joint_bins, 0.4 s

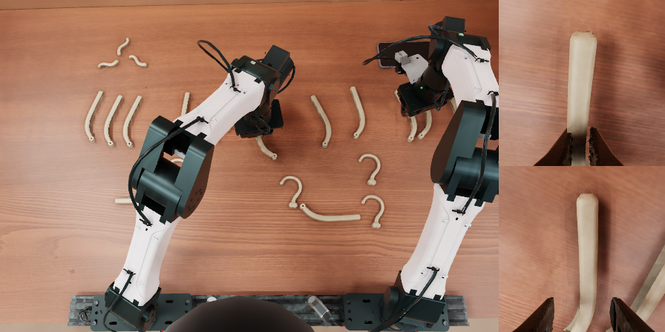R joints -11 135 108 -62 0 -31, 444 -341 32, 0 1 -100, 33 -94 -1, 38. L joints -32 136 109 -63 0 -40, 391 16 32, 0 -1 -100, 16 -99 1, 11. Camera 13 11 930, 31 3 -95, 0 -100 -3

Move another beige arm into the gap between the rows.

128 130 123 135 128 128 107 127 131 125 134 128 127 0
